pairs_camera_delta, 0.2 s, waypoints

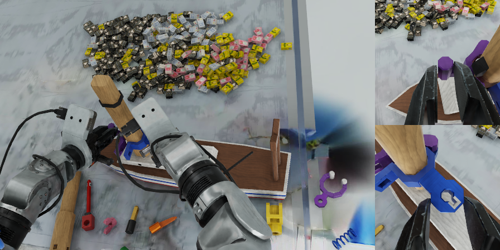R -51 34 752, -22 -6 97, 83 -54 15, 30. L -157 11 780, 45 -43 79, 89 27 -36, 13. Camera 717, -21 -55 -81

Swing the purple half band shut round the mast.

R: position x=+0 y=+0 z=+0 grip=-30 | L: position x=+4 y=+4 z=-5 rotation rx=-0.8 ry=-2.7 rz=-5.0 grip=-13
